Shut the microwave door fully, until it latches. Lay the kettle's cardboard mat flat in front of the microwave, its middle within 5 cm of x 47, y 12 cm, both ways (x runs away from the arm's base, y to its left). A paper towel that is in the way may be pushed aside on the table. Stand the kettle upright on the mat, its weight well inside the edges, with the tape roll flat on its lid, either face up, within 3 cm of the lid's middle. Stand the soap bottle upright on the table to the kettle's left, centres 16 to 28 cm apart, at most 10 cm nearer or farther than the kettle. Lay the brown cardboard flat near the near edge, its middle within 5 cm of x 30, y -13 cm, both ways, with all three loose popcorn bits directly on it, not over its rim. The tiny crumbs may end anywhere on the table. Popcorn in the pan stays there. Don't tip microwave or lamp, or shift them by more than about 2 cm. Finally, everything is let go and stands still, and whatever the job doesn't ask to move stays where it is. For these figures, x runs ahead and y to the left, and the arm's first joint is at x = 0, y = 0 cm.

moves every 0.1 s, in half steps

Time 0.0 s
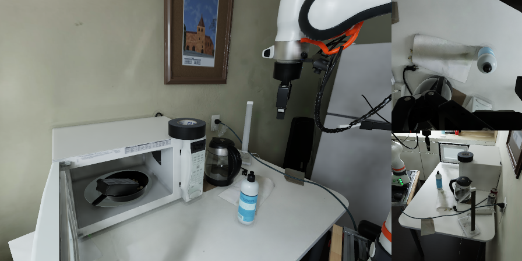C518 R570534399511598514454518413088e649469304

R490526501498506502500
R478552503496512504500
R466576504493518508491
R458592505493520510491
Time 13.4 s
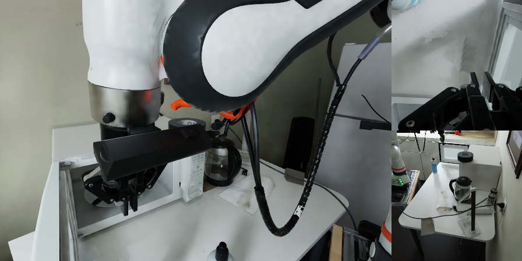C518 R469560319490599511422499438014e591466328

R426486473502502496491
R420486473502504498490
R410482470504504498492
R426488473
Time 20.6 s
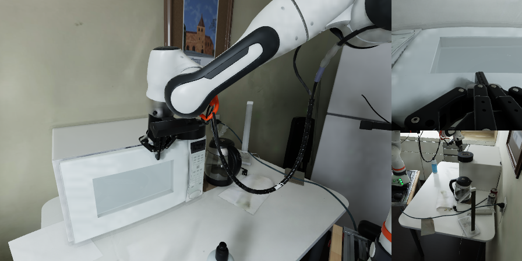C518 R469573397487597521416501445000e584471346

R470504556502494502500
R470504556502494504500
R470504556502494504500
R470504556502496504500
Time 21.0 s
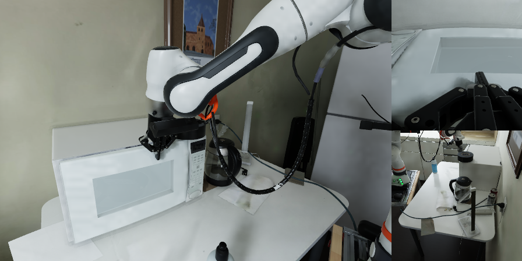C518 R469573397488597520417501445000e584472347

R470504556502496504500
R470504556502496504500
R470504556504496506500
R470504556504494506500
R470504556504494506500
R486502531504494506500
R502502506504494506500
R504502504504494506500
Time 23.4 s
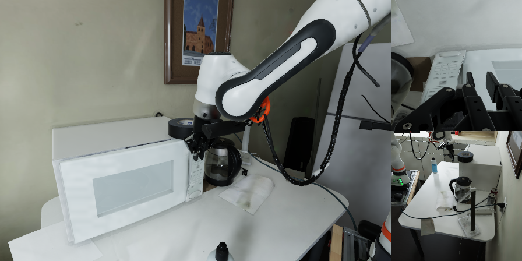C518 R505575403489597520416502446026e606462336

R588506538496496502506
R570504529
R568504532496498502508
R568504536496498502508
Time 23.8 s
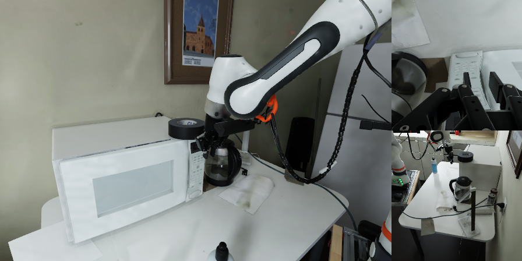C518 R515576410490598520415502447034e609462336

R573504547496498504506
R560504536496496504500
R559504542496496504507
R557504546496496504507
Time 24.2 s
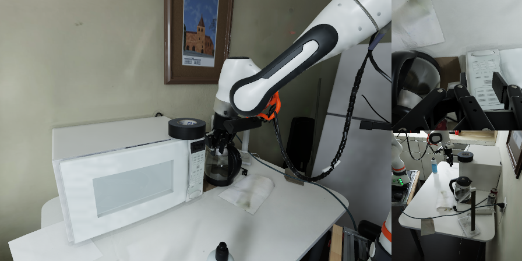C518 R523577418490598519415502448041e610462336

R561506556496496504505
R547504543
R545506549496498502507
R540508557496498502507
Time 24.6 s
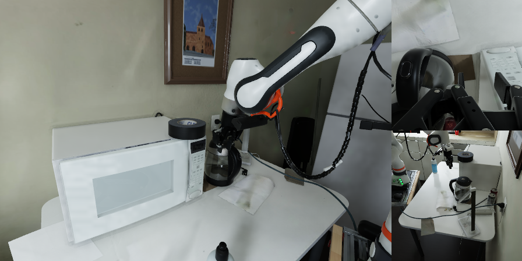C518 R531577426491598518415502448047e611462338

R542510569496498502507
R530510560496496502500
R528512566494496502507
R525514572494496502507
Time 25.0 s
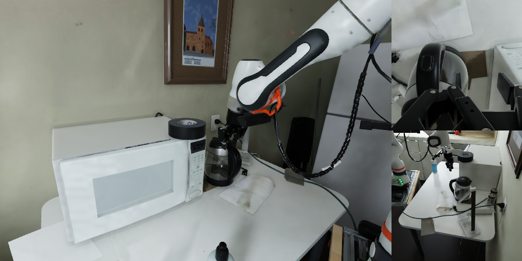C518 R537577435491598518414501448054e611462341

R527512580494498502507
R524512568
R520512561494498500507
R515512551494496500507
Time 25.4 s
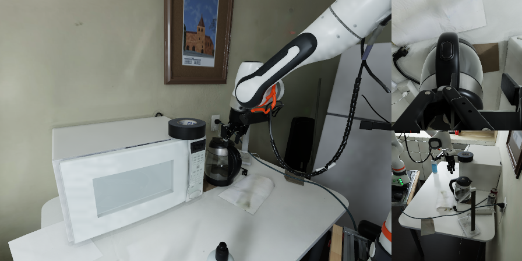C518 R541578445491598518414501449062e608463345

R513510545494496500505
R512510539494496500500
R512508533494496500500
R508508525494496500500
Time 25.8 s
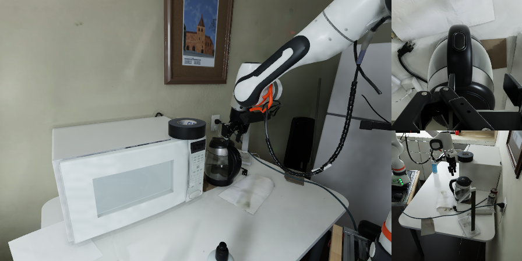C518 R543578451491598517414501449064e606465348

R507506520494496500500
R507506518494496500500
R507506518494496500500
R509506519494498502500
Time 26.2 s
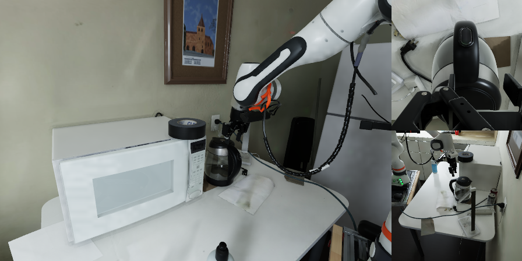C518 R544579454492598517414502449064e606465350

R507506514494498502500
R503506508494496502500
R502506504494496500500
R500506500494496500500
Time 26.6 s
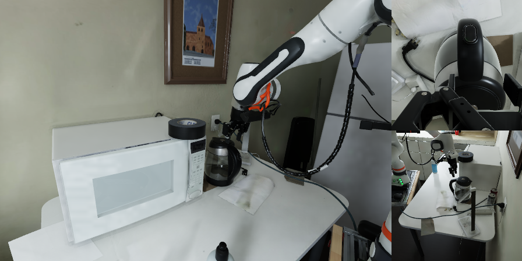C518 R545579456491598517414501449064e605466351

R500506500496496502500
R500506500496496502500
R500504500
hold
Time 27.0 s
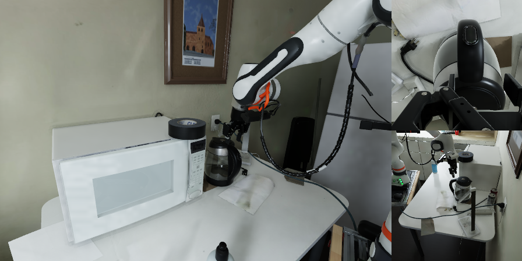C518 R545579456491598515414500448064e605466351

hold
hold
hold
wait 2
R502524500500494500500
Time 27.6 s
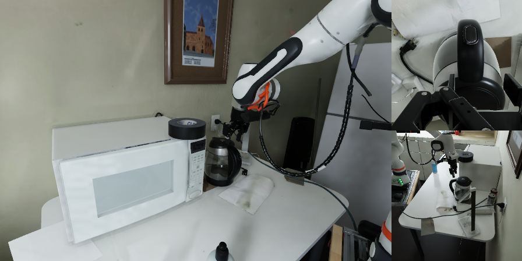C518 R545580456491598515415500447064e604466352

R504550504500490500500
R504572506500490500500
R503584512502494500500
R501586512
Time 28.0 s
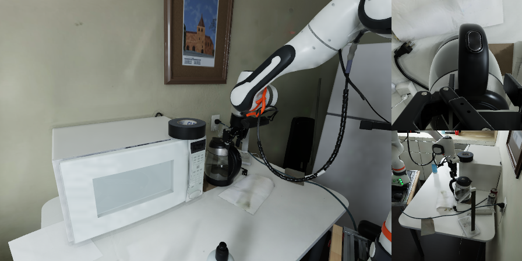C518 R545588456491599512417499444064e601468356

R499582512
R497564512
R495546514
R493528518
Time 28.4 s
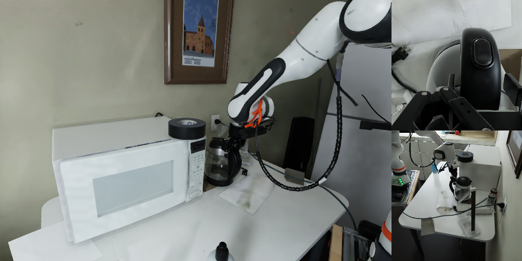C518 R545598457492599512417500444064e597471360

R489516521
R489508519
R487506519506498504500
R487504517506498504500
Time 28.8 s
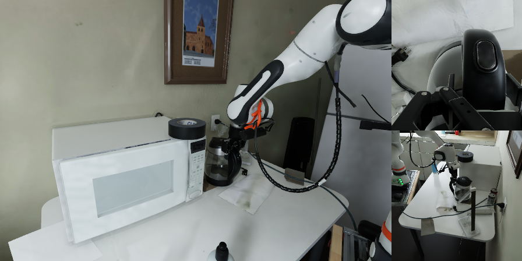C518 R545600457492599512417500444064e597472361

R487502517506498504500
R487500517506500504500
R487500517506500504500
R487500515506500502460
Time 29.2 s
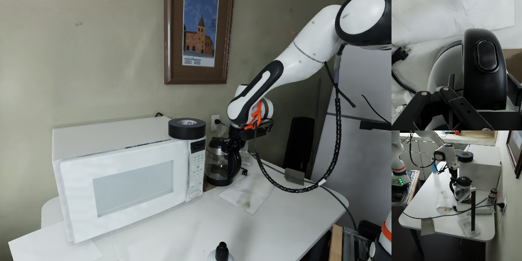C518 R545600458491599513417500444063e597472362

R487500511504500502460
R487500509504498502460
R488502505502498502460
R488502505502498502460
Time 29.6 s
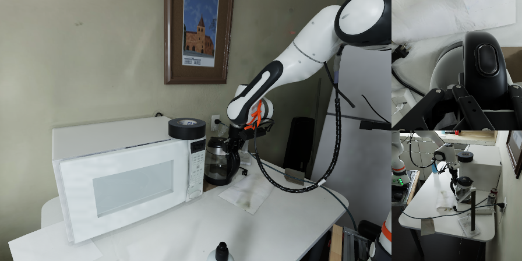C518 R545600459491599513417500444041e597472362

R490502505502500502460
R490502505502500502460
R490502505
R490502505
R490502505
R490502505
R490478505
R490456505506500504490
R490432505508500505490
R490410505508500507490
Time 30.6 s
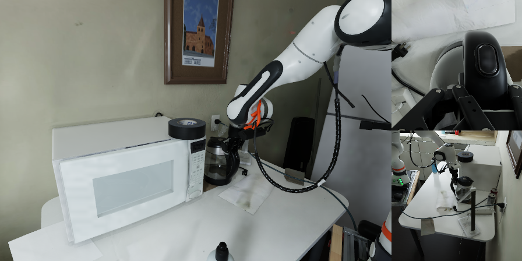C518 R544599459490599513418500443041e597472362

R494386506510500507490
R498368502512500507490
R502378498510500507490
R506396494508502505490
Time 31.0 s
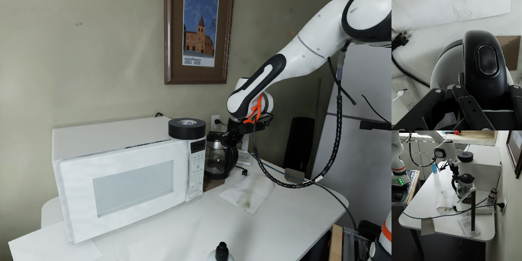C518 R542591461488598516418499443041e599471360

R511418491506502502490
R511436491
R513444491
R511444491
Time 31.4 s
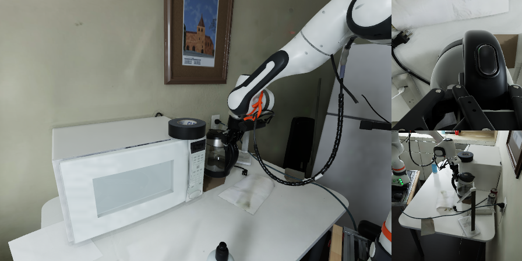C518 R543589460488598516418499443041e600469358

R510444493
R508446495506502502490
R506456496504502504490
R504468498
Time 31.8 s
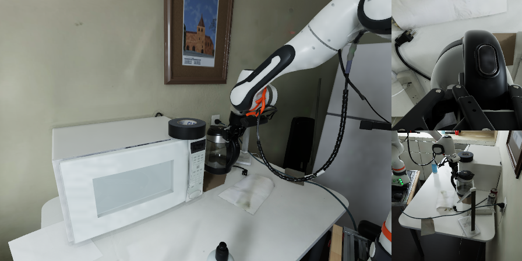C518 R544584459488598517418500443041e602468355

R500484500
R498498502
R496506504
R494508506
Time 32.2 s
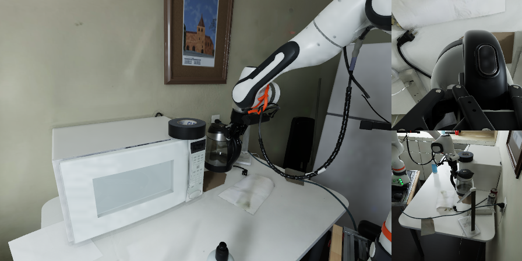C518 R544582459487598518418500443041e604467353

R493506508
R493506508
R493504508
R505504480
R519504455500502500490
R523502447
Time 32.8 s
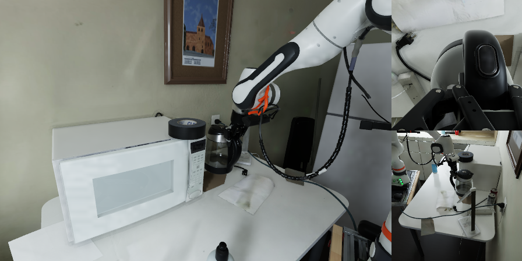C518 R545583457488598517417499444041e604466353

R531498426502504500490
R538490412
R542484401504504500490
R538482414
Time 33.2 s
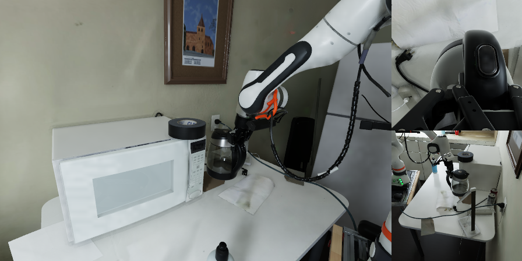C518 R548585446489598516416499446041e608464347

R532482410
R526482405506502502490
R521484397506504502490
R516484413506502502490
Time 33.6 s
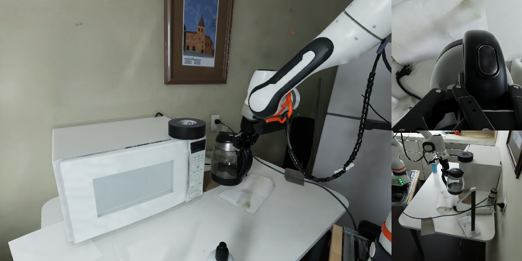C518 R552585434490598516415499447041e614462339

R508484410506502502490
R500482410506502502490
R494482403506504502490
R497482422506502502490
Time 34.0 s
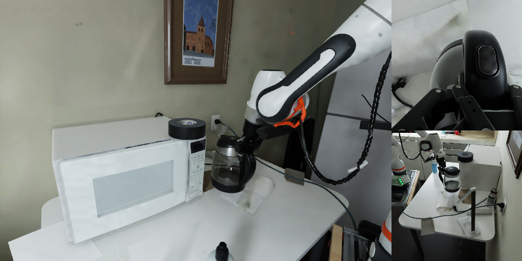C518 R551585422490598515414499449041e619461332

R489482421506502502490
R483482421506504500490
R475482416506504500490
R463484413506504500490
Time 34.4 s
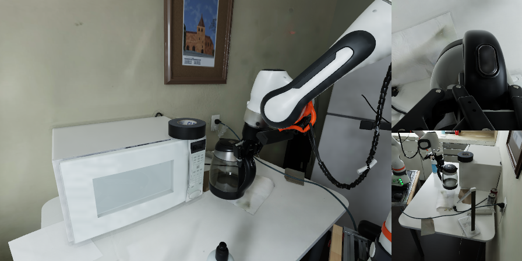C518 R547585410489598515413498451041e622460326

R457484413506504500490
R455484419506504498490
R451484427
R446484432504504498490
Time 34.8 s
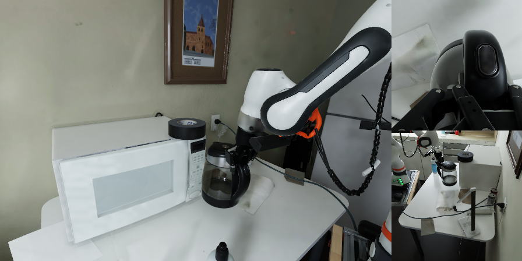C518 R538585398489598516412498453041e622460323

R444486436
R440486440
R433486444502504496490
R427486447502504496490
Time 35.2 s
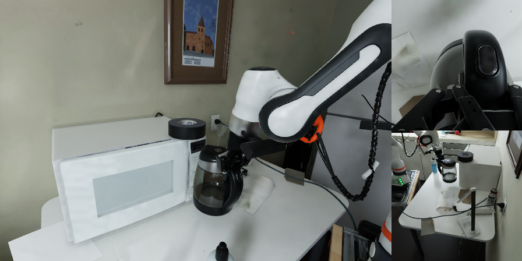C518 R529584387489598517411498454041e621461322

R421488451502504496490
R419492451502504496490
R419494453500504494490
R417496453500504494490
